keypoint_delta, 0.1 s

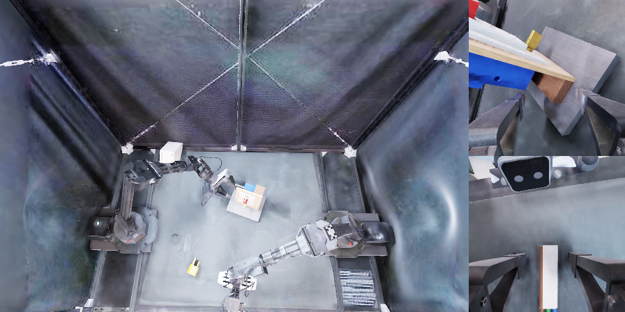R 15 1240 -1, -5 97 -25, -98 0 18, 47. L 2 1180 389, 74 46 -49, -64 71 -29, 57. Camera 1251, 0 90 44, 100 -1 0

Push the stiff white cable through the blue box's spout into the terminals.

R501502500496499501505500499 L500500500497504498502497501
